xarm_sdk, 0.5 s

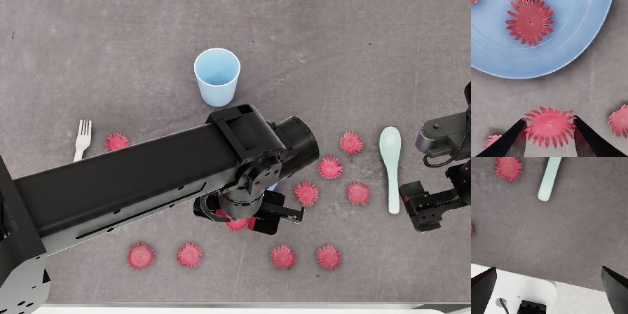R 193 -290 135, -1 0 -100, 26 -97 0, 87. L 202 -12 57, -1 1 -100, -25 -97 -1, 38. Camera -5 6 730, 42 -2 -91, 0 -100 2
right.set_servo_cartesian([192.7, -289.9, 135.2, 180.0, 0.5, 15.2])
right.set_gripper_position(839)
left.set_servo_cartesian([201.9, -11.7, 57.0, -179.4, 0.7, -14.5])
left.set_gripper_position(368)

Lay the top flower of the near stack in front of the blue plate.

right.set_servo_cartesian([192.7, -289.9, 135.4, 179.9, 0.5, 15.2])
right.set_gripper_position(850)
left.set_servo_cartesian([162.9, -11.4, 37.3, -179.7, 0.8, -14.5])
left.set_gripper_position(303)
